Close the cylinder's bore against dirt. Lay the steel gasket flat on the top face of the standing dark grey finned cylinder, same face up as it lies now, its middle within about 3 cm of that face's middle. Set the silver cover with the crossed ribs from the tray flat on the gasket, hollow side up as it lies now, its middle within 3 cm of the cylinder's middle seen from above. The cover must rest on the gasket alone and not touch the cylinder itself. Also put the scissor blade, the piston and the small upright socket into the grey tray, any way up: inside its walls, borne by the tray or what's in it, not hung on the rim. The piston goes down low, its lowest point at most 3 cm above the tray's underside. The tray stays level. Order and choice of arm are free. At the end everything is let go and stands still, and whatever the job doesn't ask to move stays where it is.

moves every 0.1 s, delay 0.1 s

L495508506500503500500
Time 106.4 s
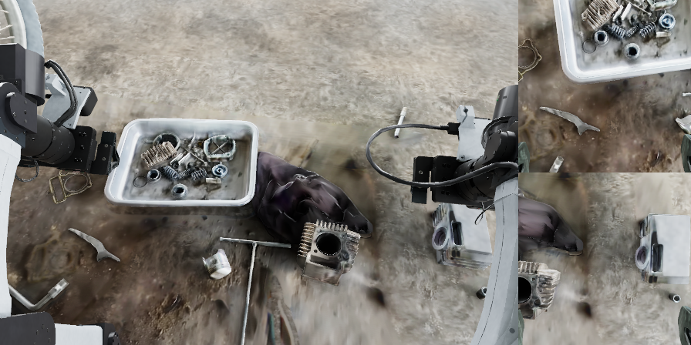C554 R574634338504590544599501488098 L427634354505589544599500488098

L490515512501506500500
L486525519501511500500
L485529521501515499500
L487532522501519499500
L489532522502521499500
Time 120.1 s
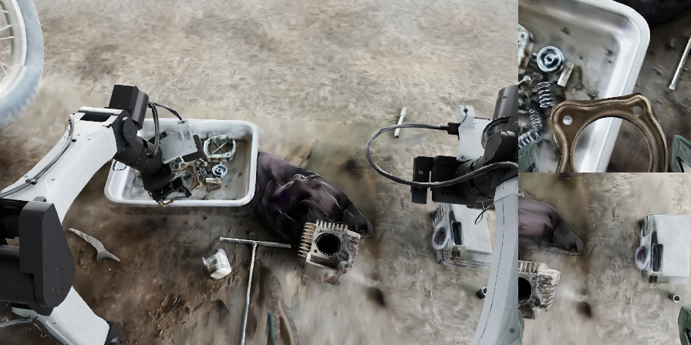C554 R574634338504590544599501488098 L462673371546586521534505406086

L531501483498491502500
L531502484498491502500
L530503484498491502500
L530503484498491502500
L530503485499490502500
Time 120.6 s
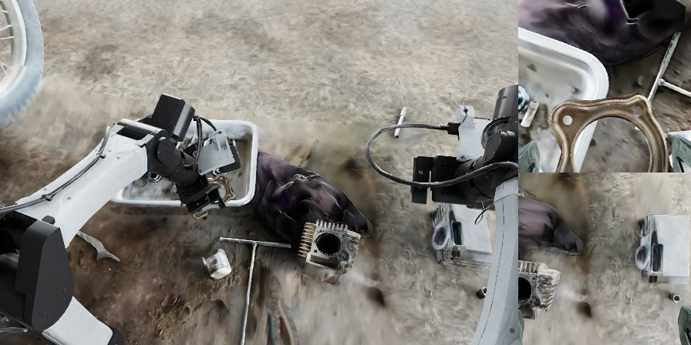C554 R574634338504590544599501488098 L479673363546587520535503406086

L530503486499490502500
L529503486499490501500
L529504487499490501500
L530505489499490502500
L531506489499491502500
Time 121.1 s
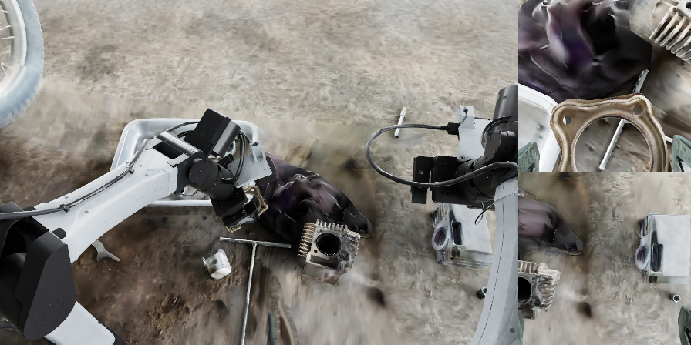C554 R574634338504590544599501488098 L496672356547586519536501407086

L533507492500491502500
L535503496501491501500
L536500497502490501500
L537500497502490500500
L537501497502491500500
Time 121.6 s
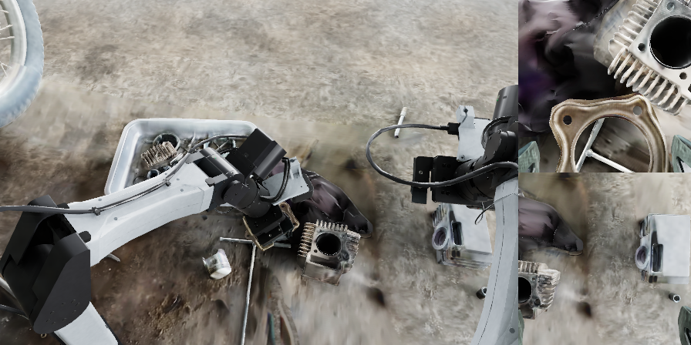C554 R574634338504590544599501488098 L512675347545587518537499407086

L537502497502491500500
L538502497502491500500
L538502497503491500500
L536502498503491500500
L525501503503492500500
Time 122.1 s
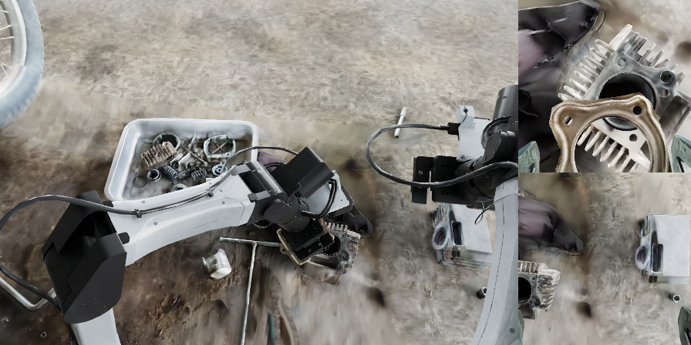C554 R574634338504590544599501488098 L528676341545588517539498408086

L521502505503492500500
L518502505503492500500
L518504504503493500500
L515504504503494500500
L509506507503494500500
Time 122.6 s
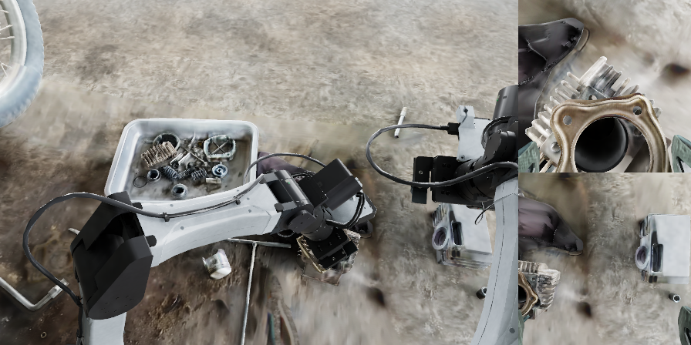C554 R574634338504590544599501488098 L537678338545588518541498409086

L505506510503494500500
L503507510504495500500
L502510509503495500500
L500510508503495501500
L497515506502495502500
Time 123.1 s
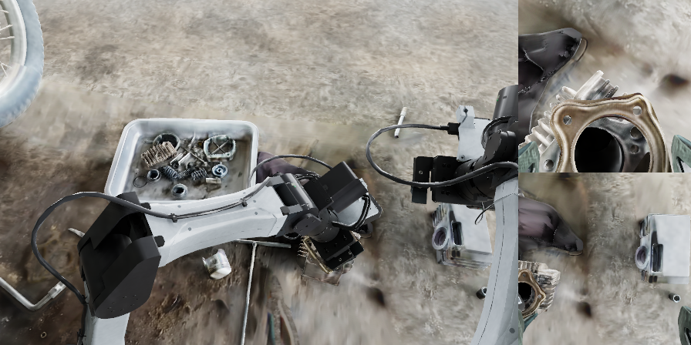C554 R574634338504590544599501488098 L540678338547586519542498409086

L496518505502495503500
L495518505502495504500
L494517505501496504500
L494514505501496504500
L494513505502496503500
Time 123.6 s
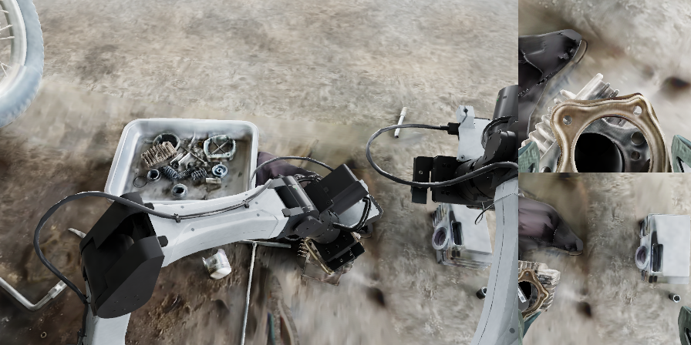C554 R574634338504590544599501488098 L541680339547586520542498409086

L495513505502496503500
L494513505502496503500
L495510505501496503500
L497506503501497502500
L498503502
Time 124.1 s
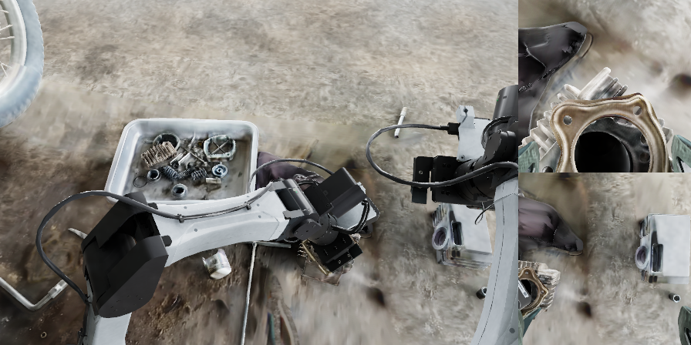C554 R574634338504590544599501488098 L539683339544587522544500410086

hold
hold
hold
hold
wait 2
L501499500500500500514
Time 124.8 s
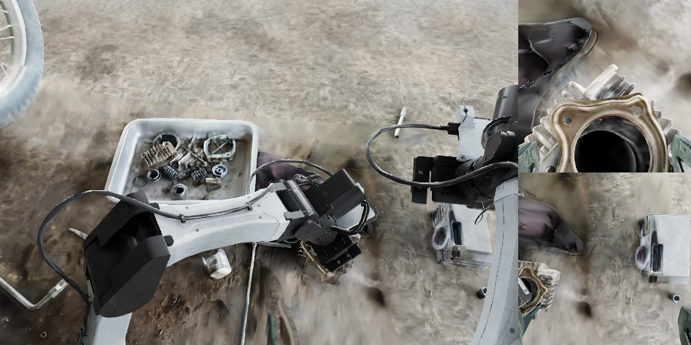C554 R574634338504590544599501488098 L539683340543587523546501411086

L501499500500500500514
L501499500500500500508
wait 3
L501495501500500499500
L502492501501500498500
L503486502501500497500
L504481502502500495500
L501473506502498495500
L496466509502496495500
L488461518502493495500
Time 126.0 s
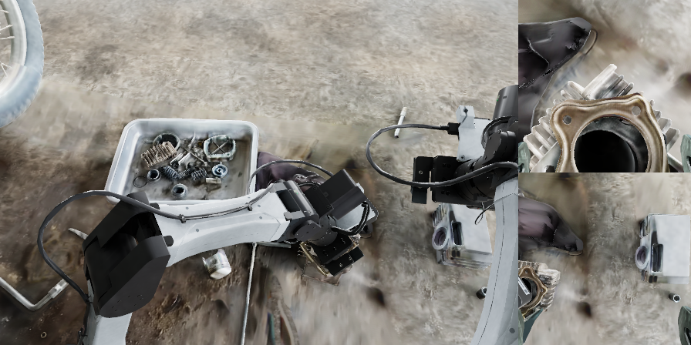C554 R574634338504590544599501488098 L539683340543588522546500411098

L483458527503491494500
L476460537504488493500
L472465540505487494500
L470472538504486495500
L467479536503485496500
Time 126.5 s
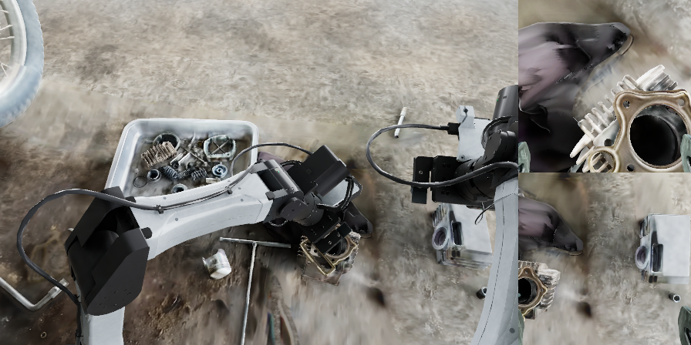C554 R574634338504590544599501488098 L531676349542586529556500417098

L465486535502484497500
L463491534502483498500
L463493534503483498500
L463493534503483497500
L463494535503482497500
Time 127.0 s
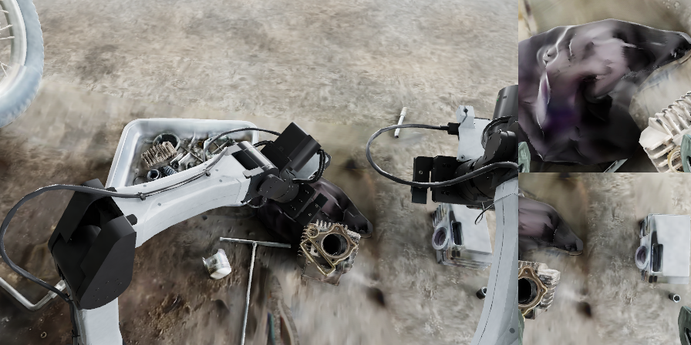C554 R574634338504590544599501488098 L519675363536585537572500430098

L463494535503481497500
L463496534503481498500
L463498533503481498500
L463501533503481499500
L463504533502481499500
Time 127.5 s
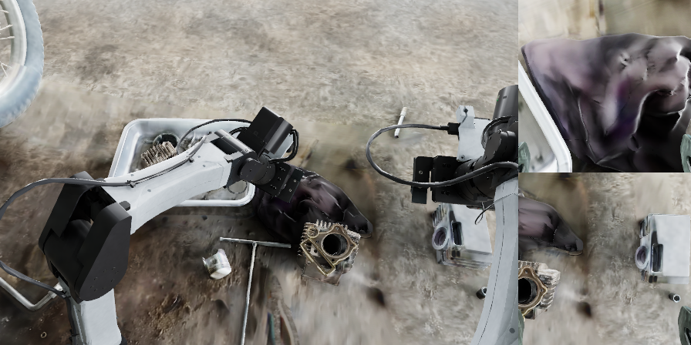C554 R574634338504590544599501488098 L506676376528584547586500449098

L463507533502481500500
L463512534501481501500
L463516534500481501500
L464514535500481501500
L466509537502482500500
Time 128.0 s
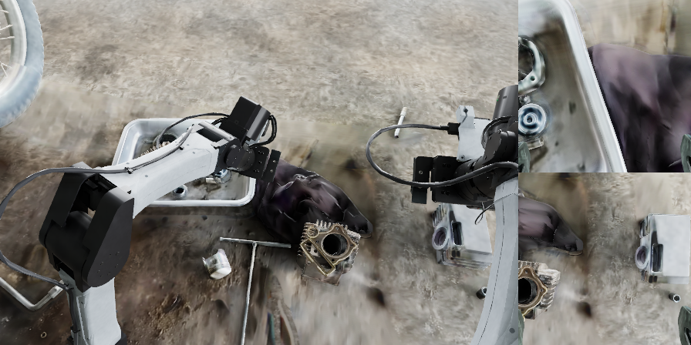C554 R574634338504590544599501488098 L493681388516583553595501470098

L468504540503482499500
L469502541504483499500
L469503541504484499500
L478501530504489499500
L481503527503490499500
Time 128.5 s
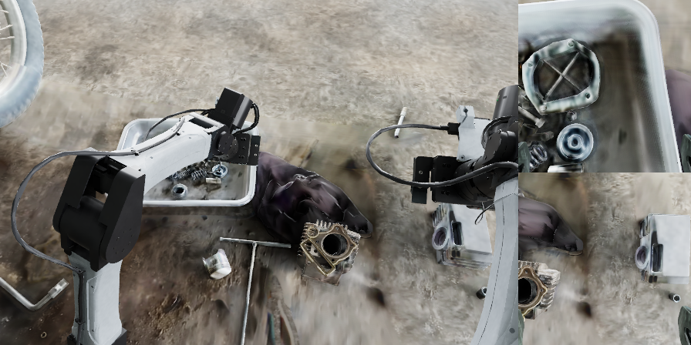C554 R574634338504590544599501488098 L482687401505583555599501490098

L483503526503491499500
L483504527503491499500
L484502521503492500500
L488501519503494500500
L491500518503495500500
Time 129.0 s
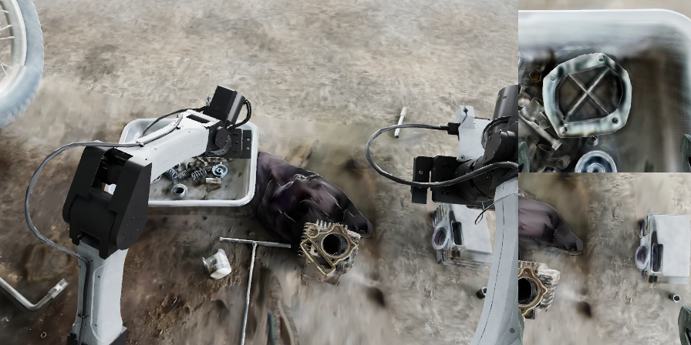C554 R574634338504590544599501488098 L477691407500583555600501499098

L491501518503495500500
L490502516503495500500
L491501515503495500500
L491500515503495499500
L491500515503495499500
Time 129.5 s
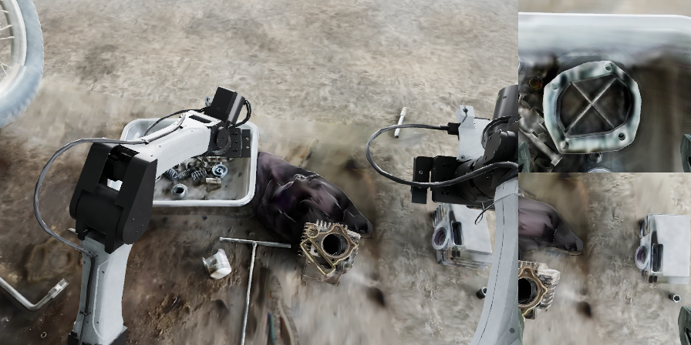C554 R574634338504590544599501488098 L476694410498583556600501502098

L491500515503495500500
L492498513503496500500
L493495511503497500500
L493493510503498500500
L493493510503498500500
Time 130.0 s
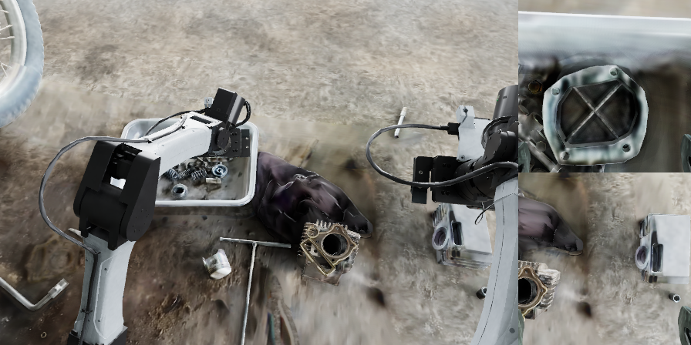C554 R574634338504590544599501488098 L475696411497583556600501504098

L493493510503498500500
L493493510503498500500
L494494508
L497497505
hold
hold
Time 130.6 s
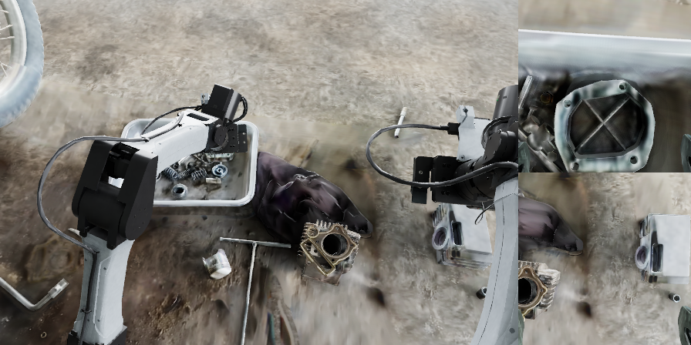C554 R574634338504590544599501488098 L474694413496581558600501507098

hold
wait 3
L500507505493500499500
L500512508488499499500
L501513507489499498500
L503513504492500497500
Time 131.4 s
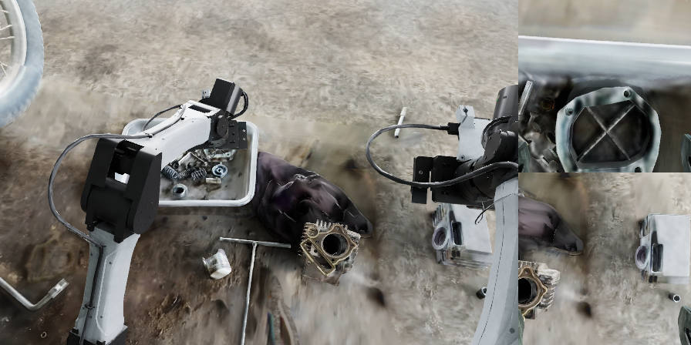C554 R574634338504590544599501488098 L473696416493585552600503508098

L505511501494501496500
L505509499495500496500
L503510498496500497500
L502510498497500498500
L503509498497500498500
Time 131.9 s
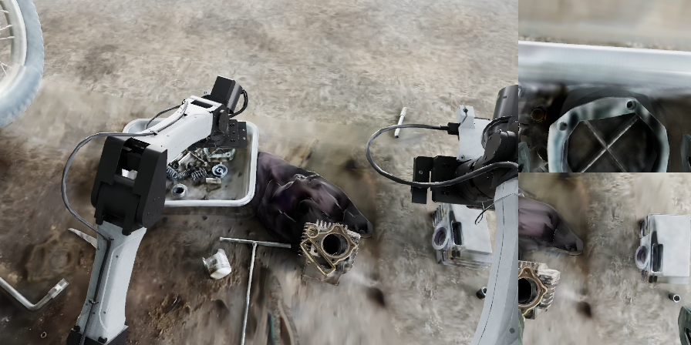C554 R574634338504590544599501488098 L473700418494588548600503508098

L503509499498500497500
L502509500498500497500
L502508499498500497500
L502507498498500498500
L504505498498501498500
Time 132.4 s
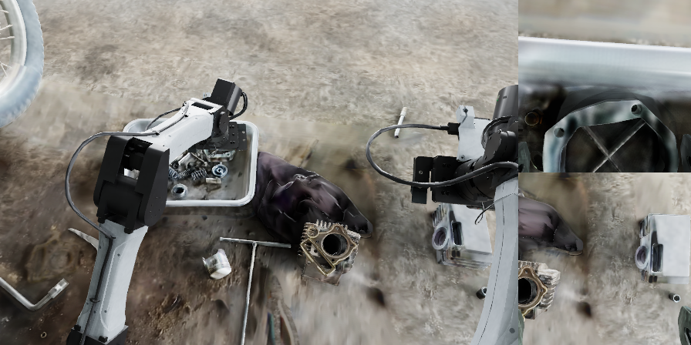C554 R574634338504590544599501488098 L473702418494588547600503508098

L504503498
L504502498
L504502497
L503502498
L503502498
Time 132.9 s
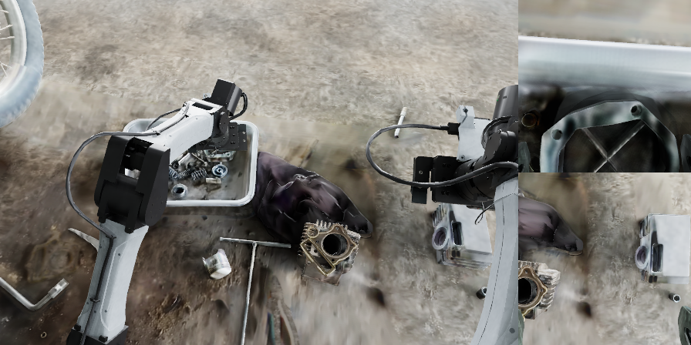C554 R574634338504590544599501488098 L473703419494588547600502508098

L502502498
L501502498
L501502498
L500502498
L500502498
L500502498
L500502498
L500502498
L500502498
L500502498
L500502498
L500502498500500500495
L500502498500500500495
